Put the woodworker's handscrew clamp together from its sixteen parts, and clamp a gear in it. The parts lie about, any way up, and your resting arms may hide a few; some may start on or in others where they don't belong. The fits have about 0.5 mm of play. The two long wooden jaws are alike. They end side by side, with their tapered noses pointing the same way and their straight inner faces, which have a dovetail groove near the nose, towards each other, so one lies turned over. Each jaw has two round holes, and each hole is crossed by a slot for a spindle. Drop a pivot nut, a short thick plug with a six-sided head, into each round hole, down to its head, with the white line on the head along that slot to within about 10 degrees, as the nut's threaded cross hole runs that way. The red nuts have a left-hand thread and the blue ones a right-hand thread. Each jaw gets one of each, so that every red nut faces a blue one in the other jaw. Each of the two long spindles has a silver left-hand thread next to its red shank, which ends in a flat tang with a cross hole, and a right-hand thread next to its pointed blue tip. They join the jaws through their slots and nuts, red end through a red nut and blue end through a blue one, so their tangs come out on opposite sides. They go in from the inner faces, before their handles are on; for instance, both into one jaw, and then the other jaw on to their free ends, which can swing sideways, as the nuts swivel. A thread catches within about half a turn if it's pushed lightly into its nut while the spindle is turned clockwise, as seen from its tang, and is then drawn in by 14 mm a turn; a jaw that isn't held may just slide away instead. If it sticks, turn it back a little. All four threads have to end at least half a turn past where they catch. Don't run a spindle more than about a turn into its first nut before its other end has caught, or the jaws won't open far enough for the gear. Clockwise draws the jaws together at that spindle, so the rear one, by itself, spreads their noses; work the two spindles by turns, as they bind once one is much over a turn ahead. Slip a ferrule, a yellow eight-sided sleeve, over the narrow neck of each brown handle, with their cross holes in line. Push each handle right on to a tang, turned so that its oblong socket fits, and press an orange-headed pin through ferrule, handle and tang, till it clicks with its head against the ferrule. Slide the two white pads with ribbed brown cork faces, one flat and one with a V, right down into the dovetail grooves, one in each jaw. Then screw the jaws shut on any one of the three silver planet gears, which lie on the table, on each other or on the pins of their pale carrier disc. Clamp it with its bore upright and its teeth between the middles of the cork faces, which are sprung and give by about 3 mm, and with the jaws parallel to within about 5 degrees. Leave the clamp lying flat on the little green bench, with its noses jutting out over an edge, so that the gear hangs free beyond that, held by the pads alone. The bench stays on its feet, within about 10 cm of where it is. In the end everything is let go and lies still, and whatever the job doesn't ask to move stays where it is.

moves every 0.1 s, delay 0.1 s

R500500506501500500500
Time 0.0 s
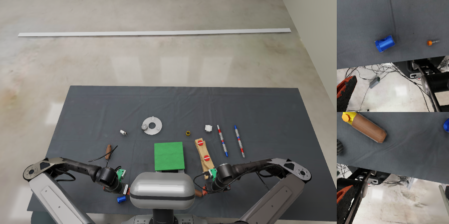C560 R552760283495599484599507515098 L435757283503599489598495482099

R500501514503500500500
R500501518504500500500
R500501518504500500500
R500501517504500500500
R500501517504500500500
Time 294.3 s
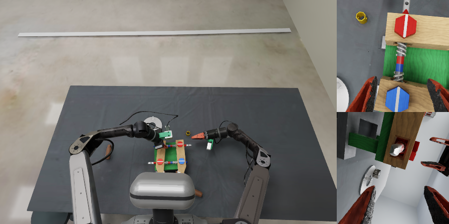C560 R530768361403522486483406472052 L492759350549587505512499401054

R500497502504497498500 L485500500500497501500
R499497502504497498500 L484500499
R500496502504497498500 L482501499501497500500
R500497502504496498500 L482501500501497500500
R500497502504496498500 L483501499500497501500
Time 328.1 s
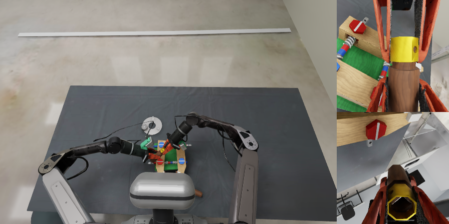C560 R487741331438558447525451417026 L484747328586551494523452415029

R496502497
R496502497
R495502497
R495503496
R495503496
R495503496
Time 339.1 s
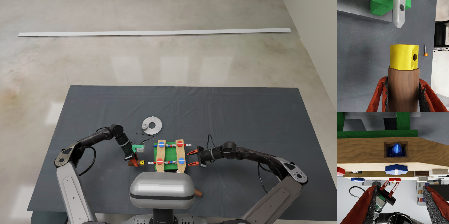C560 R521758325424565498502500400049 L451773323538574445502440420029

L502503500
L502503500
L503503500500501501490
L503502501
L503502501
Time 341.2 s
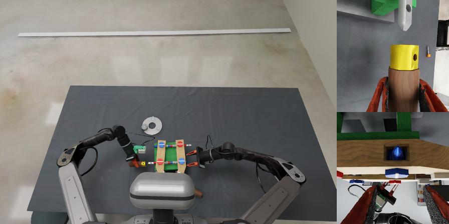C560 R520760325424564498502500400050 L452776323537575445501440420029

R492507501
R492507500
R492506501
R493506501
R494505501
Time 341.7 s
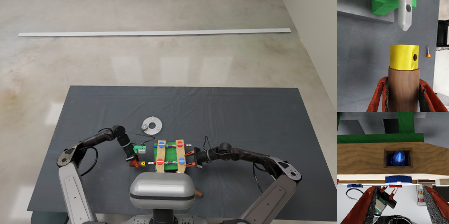C560 R517763326424564498503500400050 L452776323537575445501440420029

R494505500
R495504500
R495504500
R495504501
R495504501
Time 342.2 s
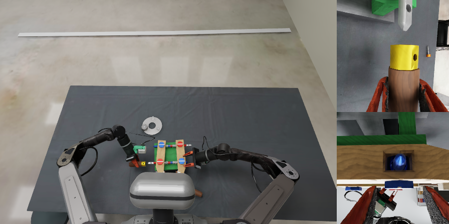C560 R515764326424564498503500400050 L452776323537575445501440420029

R495503501
R496503501
R496503501
R497502501
R497502500
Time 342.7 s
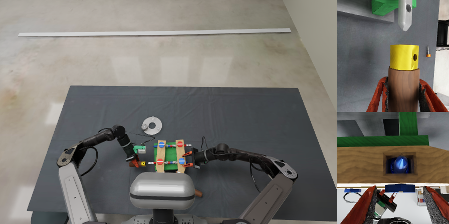C560 R514765326424564498503500400050 L452776323537575445501440420029

R496503500
R496503500
R495502500
R496502501
R496503501
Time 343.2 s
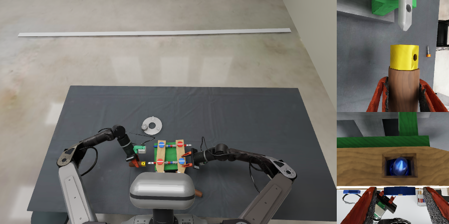C560 R513766325424564498503500400050 L452776323537575445501440420029

R496503501
R496503501
R497502501
R497502501
R498501501500500500460
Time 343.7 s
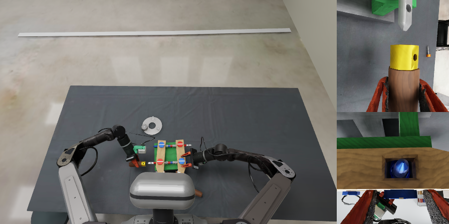C560 R513767326424564498503500400050 L452776323537575445501440420029

R498501501500500500460
R498501501500500500465
R498501501500500500469
R498501500500500500469
R498501501500500500469
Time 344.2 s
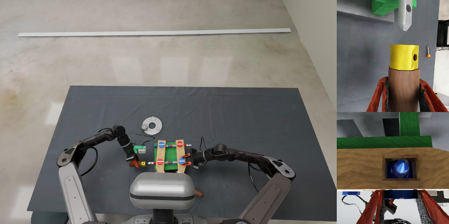C560 R513767326423564498503500400032 L452776323537575445501440420029

hold
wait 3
L501500501498501500490
L502499501
L503499500497500500490
L502498500497500499490
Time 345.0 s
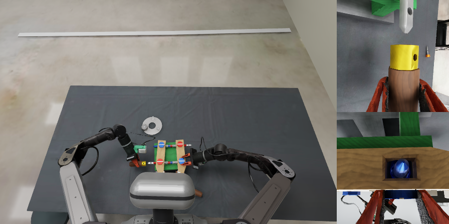C560 R512767326423564498502500400032 L453775323537574443501439421029

L501499501497500499490
L501499500497500500490
L502499500497501500490
L503499500497501500490
L502499500
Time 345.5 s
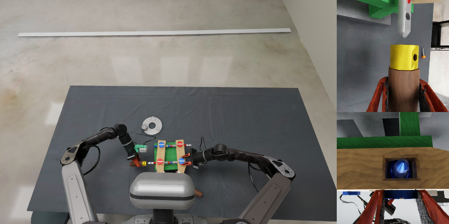C560 R512767326423564498502500400032 L454775323537571440501435424029

hold
hold
hold
hold
hold
hold
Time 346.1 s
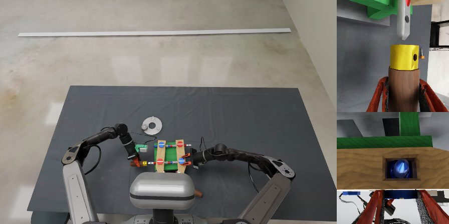C560 R512767326423564498502500400032 L454775323536570439501434425029

hold
L503500500499499499490
L505499501
L506499501500499500490
L505499500
L504500501498500501490
L503500502495501502490
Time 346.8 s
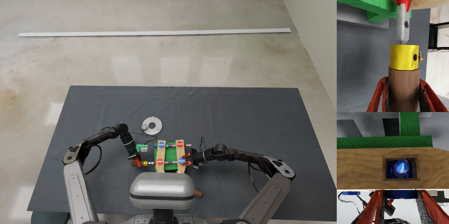C560 R512767326423564498502500400032 L455774323537569438501433426029

L504500502493502500490
L506501500492502498490
L504501500495501499490
L503501501505500499490
L502500502512498498490
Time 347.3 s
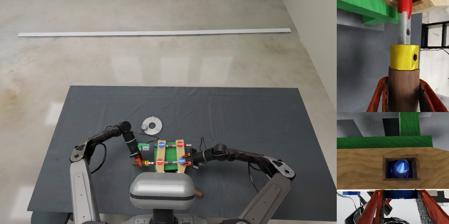C560 R512767326423564498502500400032 L457775323536563432500427432029

L502500501515497500490
L500499502516497502490
L500499501507500502490
L500499500498501502490
L501500500494501501490
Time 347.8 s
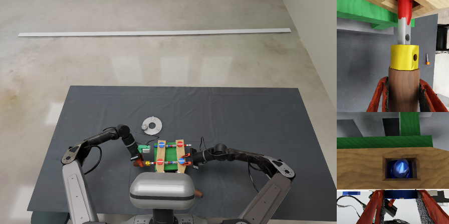C560 R512767326423564498502500400032 L458775323537574444501439420029

L504500501494502498490
L504500501495502498490
L504500500498500499490
L505500500500498498490
L504500499500498498490
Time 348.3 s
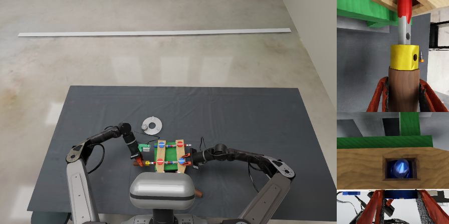C560 R512767326423564498502500400032 L458775323535570438499434425029

L504500501
L504499502
L505499503501499500490
L506499503501499501490
L506499502
L506500502
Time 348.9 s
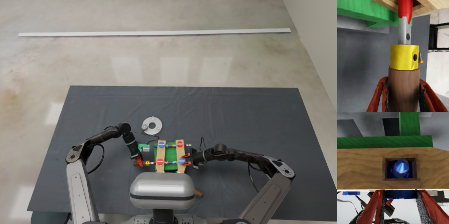C560 R512767326423564498502500400032 L458775323536569438501433426029

L506500502
L506500502
L505500502
L505500501
L502500501
L496500501
L496500500
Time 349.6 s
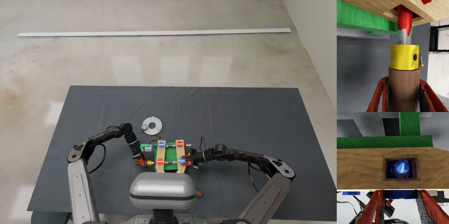C560 R512767326423564498502500400032 L460775324537570438500434425029

L496499500
L497500500
L497500500
L498499500
L498499500
L498500500
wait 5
L501499500502500501490
L501499500504500502490
L503499501503501502490
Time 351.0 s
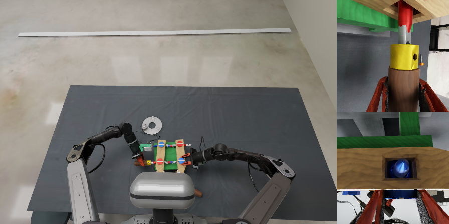C560 R512767326423564498502500400032 L460775324536571439502434424029

L504500501
L505500501500502501490
L506500500
L507500500
L506501500501501499490
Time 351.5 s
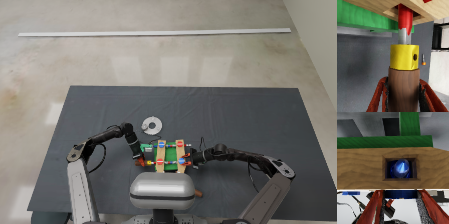C560 R512767326423564498502500400032 L460775324534573440501436423029

L506501500
L505501499500502499490
L506501498
L506501498500500499490
L506501498
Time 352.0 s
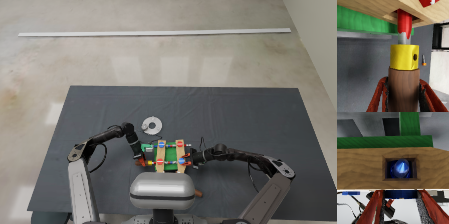C560 R512767326423564498502500400032 L461775324534573440500436423029

L506500498500499498490
L506500499
L506500500500499500490
L505500500
L505500501
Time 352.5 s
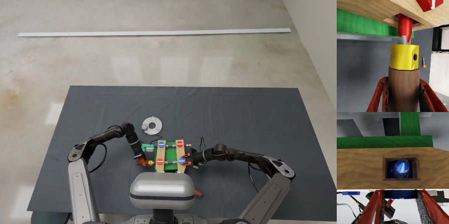C560 R512767326423564498502500400032 L462775324535572440501436423029

L504500500
L504500500
L504500500
L504500500
L504500500
L503500500
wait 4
L501500500
L500500500
L500500500500500500514
L500500501500500500514
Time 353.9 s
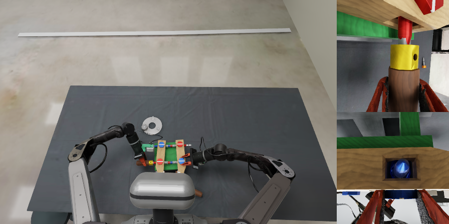C560 R512767326423564498502500400032 L463775324535572440501436423029

L500500500500501500512
L496500498
L496501498
L496501499
L497501499
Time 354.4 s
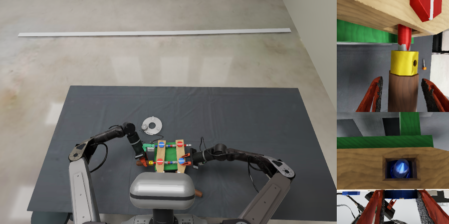C560 R512767326423564498502500400032 L464774324535573441501437423041

L496496502
L494491505
L494488509
L493488510
L494492507
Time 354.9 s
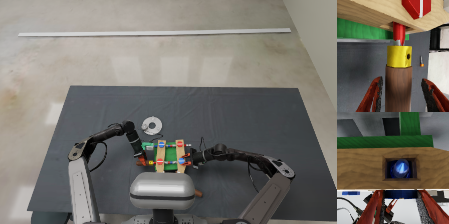C560 R512767326423564498502500400032 L462771325534572440499436423041

L496492500
L496490495501499499500
L495487493502498499500
L496487492502498499500
L496487492502499498500
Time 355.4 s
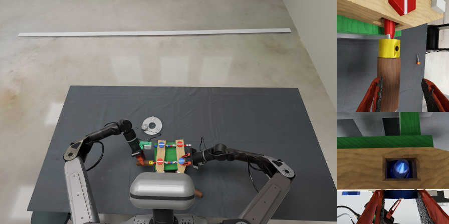C560 R512767326423564498502500400032 L460766325535573441500437422041

L496487492
L496489493502499499500
L497491492502499499500
L497492489502499499500
L496492488502498498500
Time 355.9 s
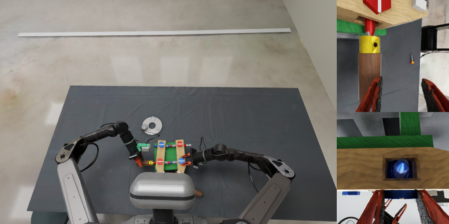C560 R512767326423564498502500400032 L459761320538574444499440420041

L496492488502498498500
L495492489502499499500
L496491489503499499500
L497492490503499499500
L496495489504499497500
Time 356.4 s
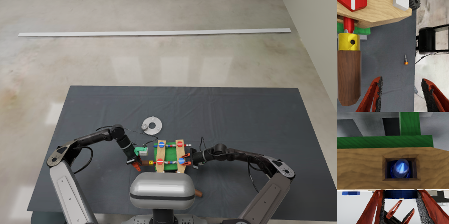C560 R512767326423564498502500400032 L458757314540574446498442418041

L497498488505498496500
L496498486506497496500
L495498486506497496500
L496499491504499497500
L496501491504498497500
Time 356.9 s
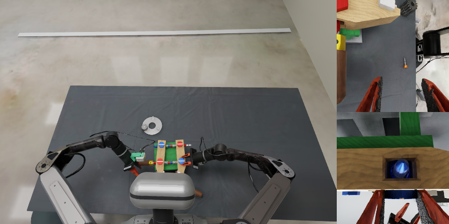C560 R512767326423564498502500400032 L457756308547576454496450413041

L498502489507498495500
L496502484507498494500
L495502485506497495500
L496503486507497495500
L496505486507497494500
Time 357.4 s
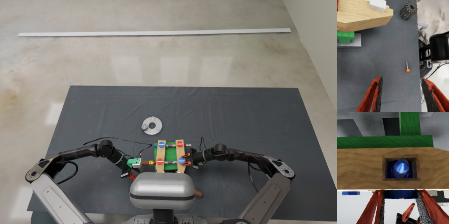C560 R512767326423564498502500400032 L456756303554576465494462408041

L496505484506497494500
L495505485507498495500
L496506485508498494500
L497507486507498494500
L496507486507497494500
